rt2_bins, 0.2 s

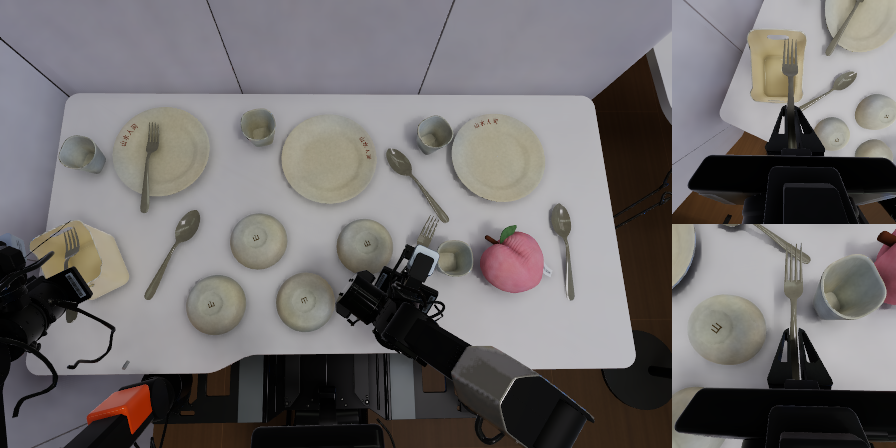R 249 -166 55, 59 -32 -74, -43 -90 4, 10. L 207 408 181, 40 21 -89, 47 -88 0, 11. Camera 152 -2 850, 23 -2 -97, 1 -100 2

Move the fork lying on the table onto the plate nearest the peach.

0 142 119 142 129 132 136 255 127 120 137 136 111 126 255
